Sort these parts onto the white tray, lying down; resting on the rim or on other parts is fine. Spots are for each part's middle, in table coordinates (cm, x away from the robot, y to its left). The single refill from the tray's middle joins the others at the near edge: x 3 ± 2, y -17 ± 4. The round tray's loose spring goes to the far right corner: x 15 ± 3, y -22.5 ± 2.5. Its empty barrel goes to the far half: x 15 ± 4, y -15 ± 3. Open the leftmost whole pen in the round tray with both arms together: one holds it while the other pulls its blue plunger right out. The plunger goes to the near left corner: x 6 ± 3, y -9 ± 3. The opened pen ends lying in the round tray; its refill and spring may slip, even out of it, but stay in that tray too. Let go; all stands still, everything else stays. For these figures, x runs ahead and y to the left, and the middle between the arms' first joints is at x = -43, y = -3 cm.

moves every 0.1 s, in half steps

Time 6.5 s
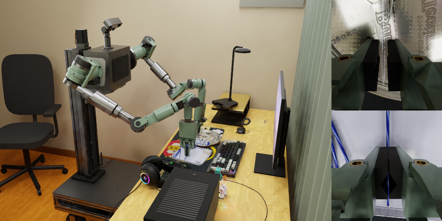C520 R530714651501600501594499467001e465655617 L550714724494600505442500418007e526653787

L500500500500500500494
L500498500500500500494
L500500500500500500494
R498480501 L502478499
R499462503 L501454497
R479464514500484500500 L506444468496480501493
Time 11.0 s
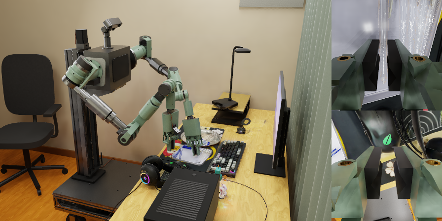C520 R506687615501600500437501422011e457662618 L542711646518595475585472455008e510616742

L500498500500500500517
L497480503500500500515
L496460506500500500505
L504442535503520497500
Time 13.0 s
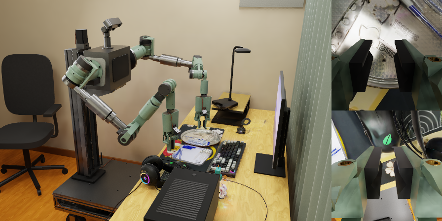C520 R506687615501600500437501422011e457662618 L556701718499600496401498488022e552607797

L516540586508568493500
L512544557507540495500
L506542530504514499500
L502534512
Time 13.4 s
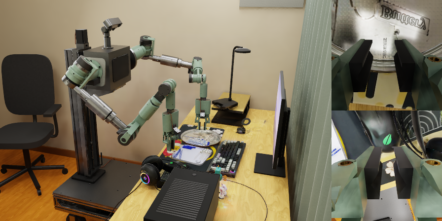C520 R506687615501600500437501422011e457662618 L558708728501600500401501514022e553611804

L501526504
L500518500
L500512500
L500506500
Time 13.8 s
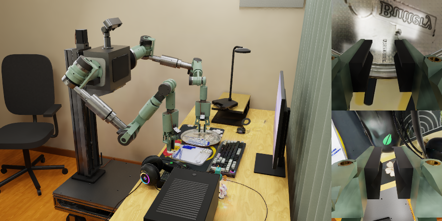C520 R506687615501600500437501422011e457662618 L558712729501600500401501514022e552614804

Le497510503
hold
hold
hold
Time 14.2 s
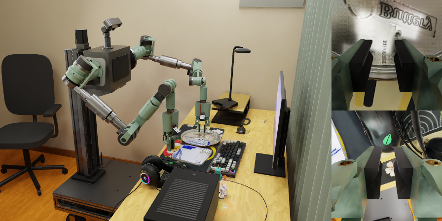C520 R506687615501600500437501422011e457662618 L558713729501600500401501514022e552615804

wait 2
L500504500
L500506500
L497504499
hold
L500504500
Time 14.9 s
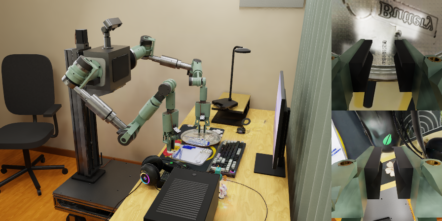C520 R506687615501600500437501422011e457662618 L558713729501600500401501515022e552615804

L500504500
L500506500
L500506500
L500504500
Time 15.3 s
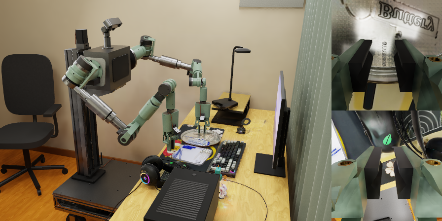C520 R506687615501600500437501422011e457662618 L558714729501600500401501515023e552616804

L500500500
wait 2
L498498501
L498496501
hold
L500498500500500500477
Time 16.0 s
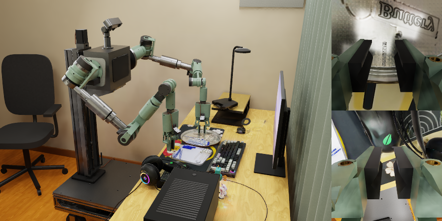C520 R506687615501600500437501422011e457662618 L558714729501600500401501515018e552616804

L500498500500500500477
L500498500500500500487
hold
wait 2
L500478500
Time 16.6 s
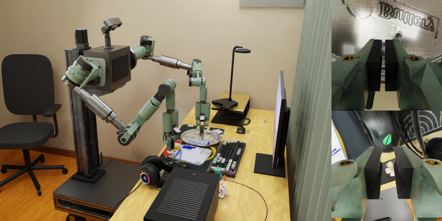C520 R506687615501600500437501422011e457662618 L558713729501600500401501515003e552615804

L500458500
L496436472497498499498
L489422446494496500498
L481446409487492500498
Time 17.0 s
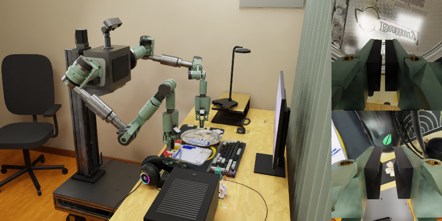C520 R506687615501600500437501422011e457662618 L556701721501600497401501512003e552610800

L476476385484488497498
L473494376482488498498e475530435
L474498378478486499498e472538440
L472500378477484500498
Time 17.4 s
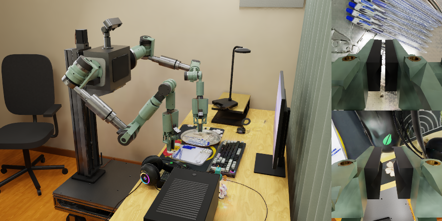C520 R506687615501600500437501422011e457662618 L551699696503598483400503500003e547614787

L472500378478484497498
L474500378478484497498
L473500376476484498498
L474500378478484497498e455534440
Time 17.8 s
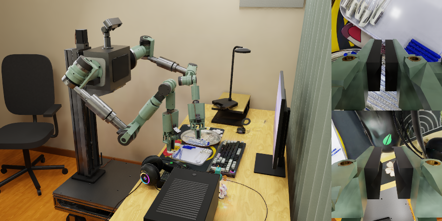C520 R506687615501600500437501422011e457662618 L546698670508594467401504487003e541617775

L472500378478486499498e449534435
L469502377481488500498
L472502378482488498498
L475516388485490499498
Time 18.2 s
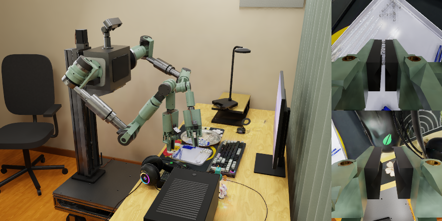C520 R506687615501600500437501422011e457662618 L541700645512588455403501476003e528622760

L479532399487492498498
L486538431494496500498
L491540457
L498532475
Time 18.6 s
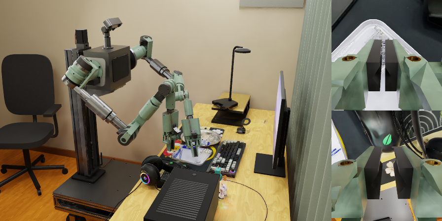C520 R506687615501600500437501422011e457662618 L539707632514586452403501474003e515624749

L497522484
L497516491
L498512494
L499506496e498490494
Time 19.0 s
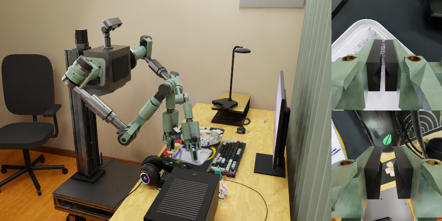C520 R506687615501600500437501422011e457662618 L538711630513587452403500474003e510624745

hold
hold
hold
hold
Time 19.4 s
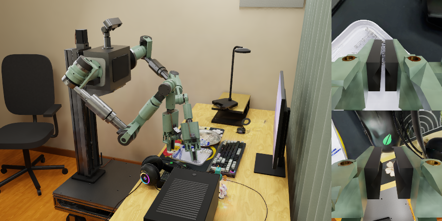C520 R506687615501600500437501422011e457662618 L538711629513587452403500474003e510623745

R500500500500500500512 L500498500500500500517
R500500500500500500512 L500498500500500500517
R500500500500502500509 L499478504500500500515
L497458510500500500505
